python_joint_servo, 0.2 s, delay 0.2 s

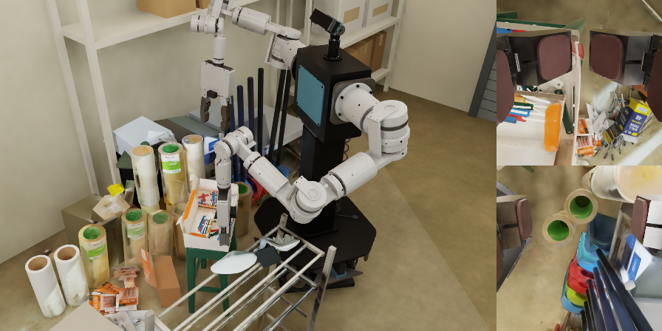R joints 14 50 10 -105 101 103 33, 377 -329 717, 10 0 -99, 52 -85 5, 101. L joints 13 77 149 81 104 111 140, 500 190 497, -3 -10 -99, 41 91 -11, 12. Camera 882 1464 1756, -29 -77 -56, -94 35 0
right.servo_j([0.248, 0.868, 0.175, -1.838, 1.758, 1.797, 0.573])
right.gripper.move(0.101)
left.servo_j([0.225, 1.338, 2.599, 1.415, 1.810, 1.936, 2.441])
left.gripper.move(0.012)

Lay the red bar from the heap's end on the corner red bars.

left.servo_j([0.243, 1.346, 2.574, 1.406, 1.828, 1.949, 2.451])
left.gripper.move(0.009)
